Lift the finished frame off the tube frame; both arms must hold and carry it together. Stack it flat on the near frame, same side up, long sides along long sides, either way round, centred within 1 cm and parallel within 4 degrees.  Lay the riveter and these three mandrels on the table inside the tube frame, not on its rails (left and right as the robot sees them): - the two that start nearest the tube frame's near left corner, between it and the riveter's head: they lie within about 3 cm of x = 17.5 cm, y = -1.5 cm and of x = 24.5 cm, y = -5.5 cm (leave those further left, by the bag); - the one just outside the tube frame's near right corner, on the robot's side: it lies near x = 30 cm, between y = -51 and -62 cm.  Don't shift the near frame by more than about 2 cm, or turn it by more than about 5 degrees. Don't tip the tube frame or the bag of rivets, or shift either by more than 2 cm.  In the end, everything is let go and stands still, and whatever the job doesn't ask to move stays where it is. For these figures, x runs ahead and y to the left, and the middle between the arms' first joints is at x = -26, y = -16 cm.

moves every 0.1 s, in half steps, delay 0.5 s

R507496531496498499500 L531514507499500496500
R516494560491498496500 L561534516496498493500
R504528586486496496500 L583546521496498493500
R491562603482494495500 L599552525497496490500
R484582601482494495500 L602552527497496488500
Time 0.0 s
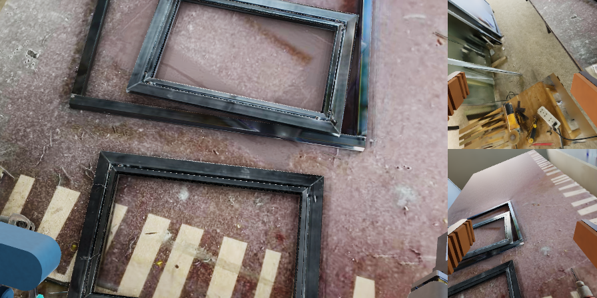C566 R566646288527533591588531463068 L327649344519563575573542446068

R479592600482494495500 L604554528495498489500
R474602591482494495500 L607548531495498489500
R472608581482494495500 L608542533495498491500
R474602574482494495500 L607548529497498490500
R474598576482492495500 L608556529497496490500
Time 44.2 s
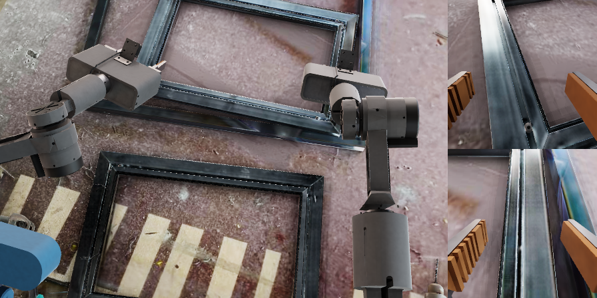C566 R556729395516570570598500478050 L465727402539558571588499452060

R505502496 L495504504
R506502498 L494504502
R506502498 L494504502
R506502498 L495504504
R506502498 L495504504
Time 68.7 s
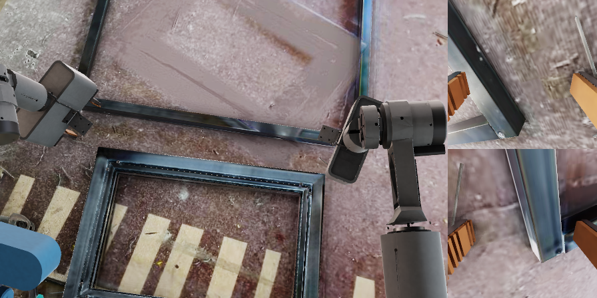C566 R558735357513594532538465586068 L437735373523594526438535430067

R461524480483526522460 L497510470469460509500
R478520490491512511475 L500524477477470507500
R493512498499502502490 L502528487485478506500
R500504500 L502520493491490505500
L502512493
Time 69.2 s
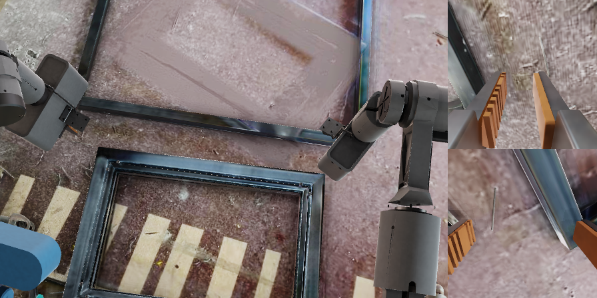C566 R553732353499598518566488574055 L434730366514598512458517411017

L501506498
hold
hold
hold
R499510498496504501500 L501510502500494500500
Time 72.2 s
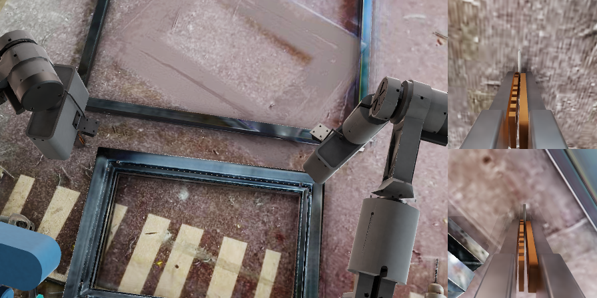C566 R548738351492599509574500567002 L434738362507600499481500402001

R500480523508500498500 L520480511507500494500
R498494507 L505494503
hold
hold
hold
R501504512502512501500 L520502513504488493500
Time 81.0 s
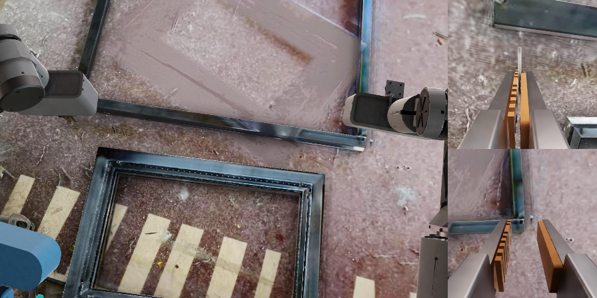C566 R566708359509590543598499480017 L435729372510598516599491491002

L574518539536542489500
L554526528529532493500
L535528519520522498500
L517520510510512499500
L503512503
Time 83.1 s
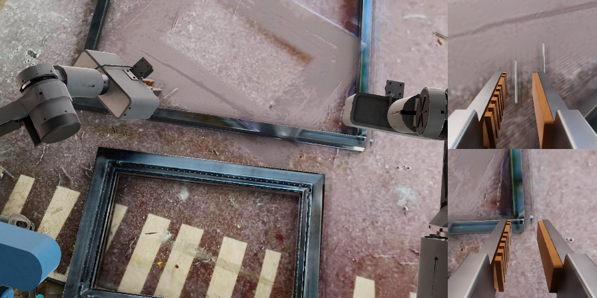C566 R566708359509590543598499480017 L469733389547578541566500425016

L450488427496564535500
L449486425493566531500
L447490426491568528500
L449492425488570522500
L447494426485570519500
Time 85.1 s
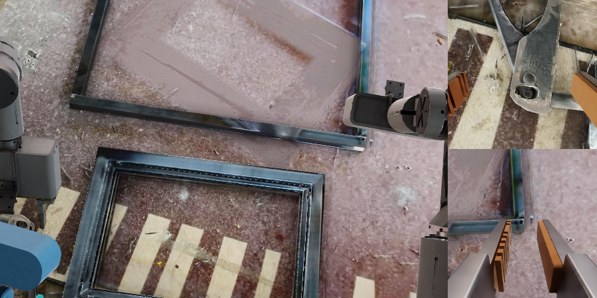C566 R566708359509590543598499480017 L416725317490584446401494510068

hold
L503514497500498500500
L509528495
L507532496
L501532498
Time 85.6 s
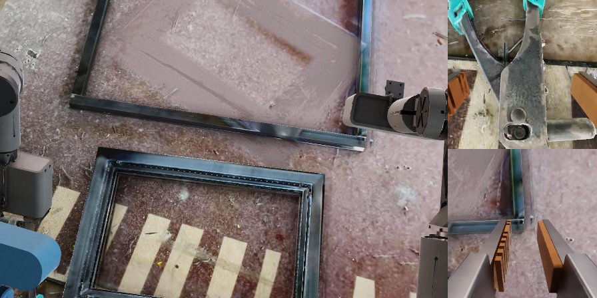C566 R566708359509590543598499480017 L413726312486579441403500524068

L499530498
L499528498
L499516498500500500460
L500506500500500500460
L500500500500500500460
L500500500501498502462
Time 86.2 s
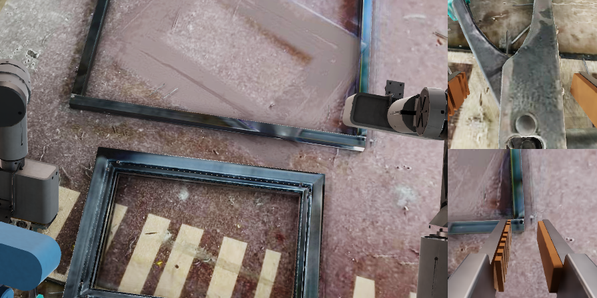C566 R566708359509590543598499480017 L414733312487579441403500522068

L500500500500500500462
L500500500500500500462
L498480501
L494460502
L493452504
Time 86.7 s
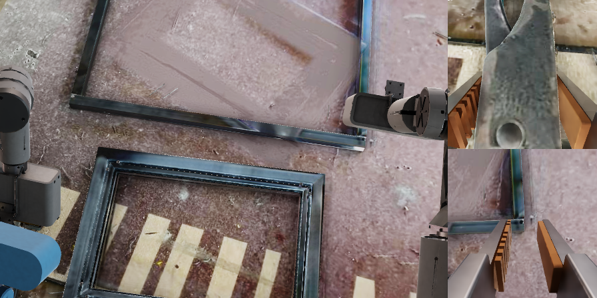C566 R566708359509590543598499480017 L414736312486579441402500522039

L493452506500498500490
L494458508500488500490
L493466512500480500490
L495474512499484498490
L496480509499488498490
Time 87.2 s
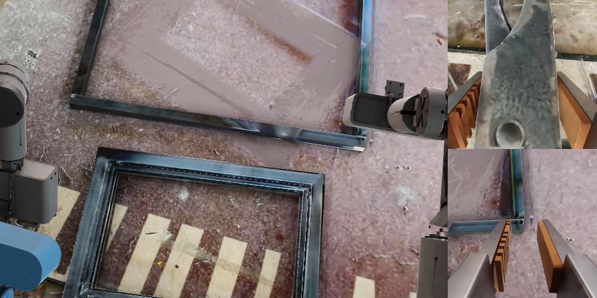C566 R566708359509590543598499480017 L413731312487579441402500522039

L497490505498492501490
hold
hold
hold
hold
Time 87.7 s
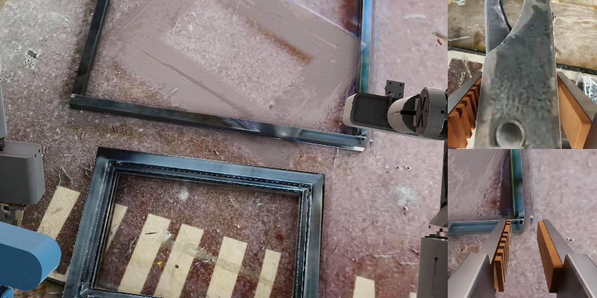C566 R566708359509590543598499480017 L412722315494579440401500510039

L504500505502490499490
L508500512502478499490
L511500522500464500490
L512500528500454500490
L516500535502452499490
L519500542502450499490
L521500544499450498490
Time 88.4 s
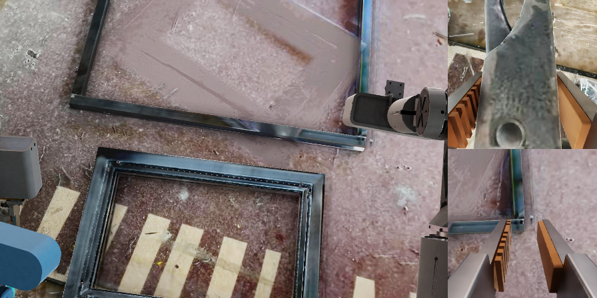C566 R566708359509590543598499480017 L412721316498579439400500502039

L520500546497450497490
L522500554499450498490
L526500559502450501490
L528500559502452499490
L527500563501452498490
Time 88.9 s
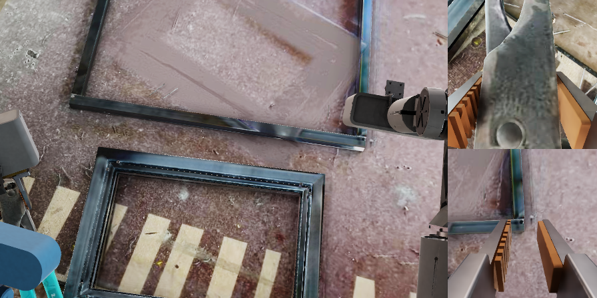C566 R566708359509590543598499480017 L416721325524580445409500459039

L527502565500452500490
L531502570502450499490
L532500572502450499490
L531500576502450499490
L533500578502452499490
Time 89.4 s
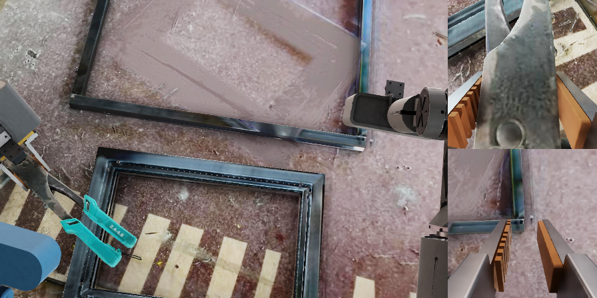C566 R566708359509590543598499480017 L423721339547580462438500422039

L533502578501452498490
L536502581502452499490
L538500587501452502490
L538500589502452499490
L538502589504452499490
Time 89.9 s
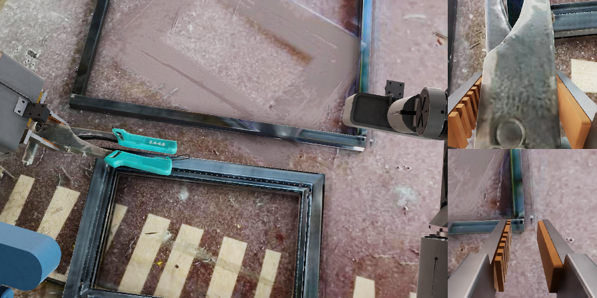C566 R566708359509590543598499480017 L431722359560580489482500402039

L539502591502452499490
L542500594501452502490
L540508580501458502490
L536514558502468499490
L527532536502484499490
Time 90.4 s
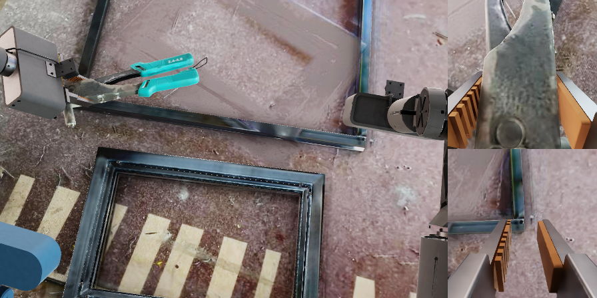C566 R566708359509590543598499480017 L441722382558579518529500404039

L522550519
L514546511
L509534504
L504526501
L502522499
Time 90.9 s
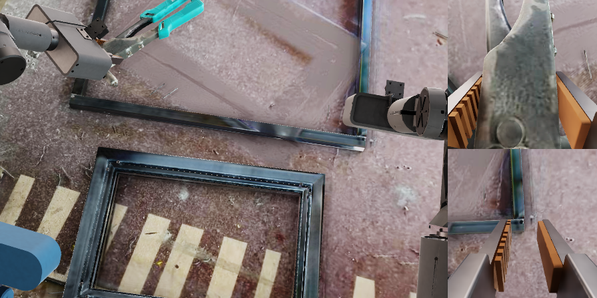C566 R566708359509590543598499480017 L450725403548579538563500422039

L502512499502500499530
L501502502501500498530
L499498502500500500521
hold
hold
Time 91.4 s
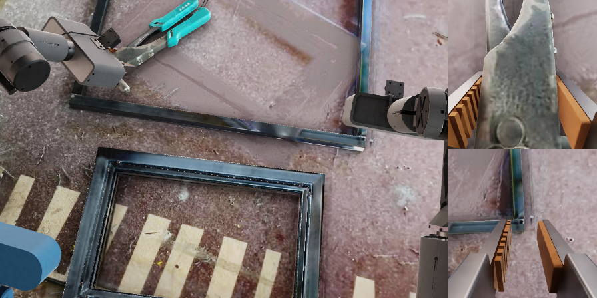C566 R566708359509590543598499480017 L453735405547579539563500422039

hold
hold
hold
hold
hold
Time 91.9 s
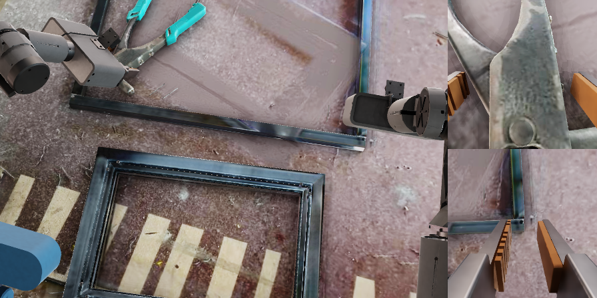C566 R566708359509590543598499480017 L453735406548579540564500423068

L498478499
L494454495
L485442490
L471436488
L437440479
L414446469
L399446469
L402446464
L404448464
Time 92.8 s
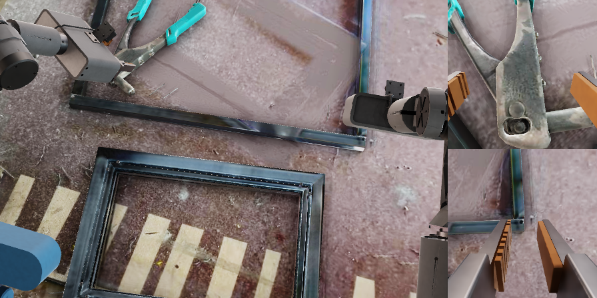C566 R566708359509590543598499480017 L451725403548579539563500422068

L406448465
L423458472
L442468480
L469482493
L491496498
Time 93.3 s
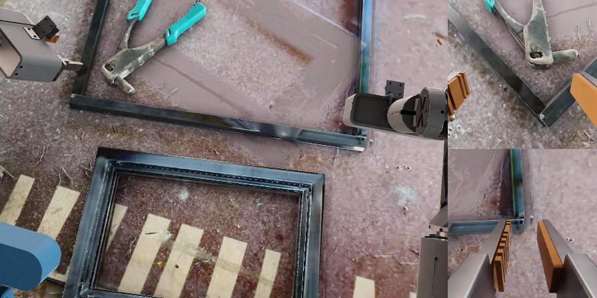C566 R566708359509590543598499480017 L429711394548579539563501422068

hold
hold
hold
hold
hold
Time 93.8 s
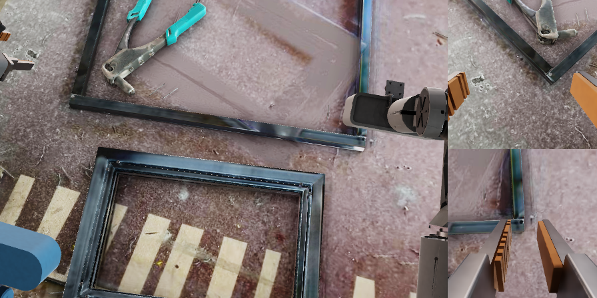C566 R566708359509590543598499480017 L414702389548578540563501423068

hold
hold
hold
hold
hold
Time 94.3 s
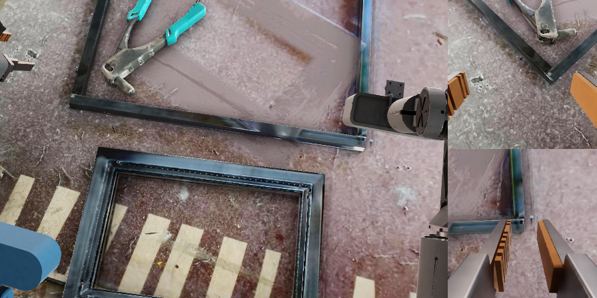C566 R566708359509590543598499480017 L414702388548578540563501423068

hold
hold
hold
hold
hold
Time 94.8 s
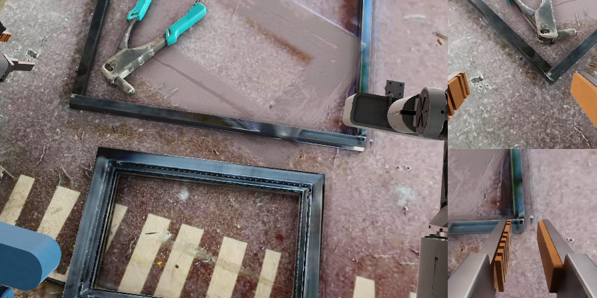C566 R566708359509590543598499480017 L414702388548578540563501423068

done
